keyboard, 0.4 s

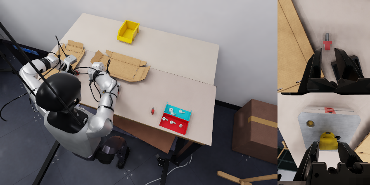R -175 874 553, 26 97 -6, 23 0 97, 34. L -412 900 674, 27 91 31, 76 -1 -65, 24. Camera 937, 0 86 50, 100 0 0

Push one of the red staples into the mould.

R> x14 L> d2 f7 w3 x13
